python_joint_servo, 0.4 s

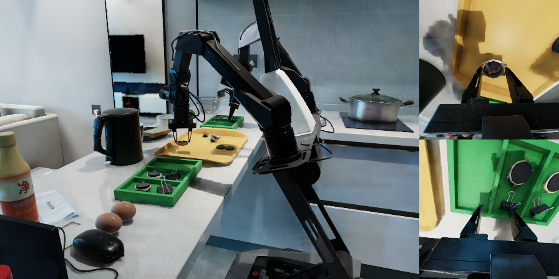R joints 0 110 -39 -16 0 -13, 334 -330 63, 28 0 -96, 23 -97 7, 50. L joints -27 128 -85 24 4 36, 378 124 53, 8 -14 -99, -88 -47 0, 45. Camera -152 1132 389, 37 -89 -28, -92 -38 0
right.servo_j([0.005, 1.924, -0.675, -0.283, 0.007, -0.231])
right.gripper.move(0.050)
left.servo_j([-0.477, 2.233, -1.484, 0.424, 0.074, 0.629])
left.gripper.move(0.045)

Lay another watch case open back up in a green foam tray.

right.servo_j([0.138, 1.941, -0.729, -0.213, 0.039, -0.322])
right.gripper.move(0.053)
left.servo_j([-0.375, 2.142, -1.306, 0.326, 0.034, 0.701])
left.gripper.move(0.033)
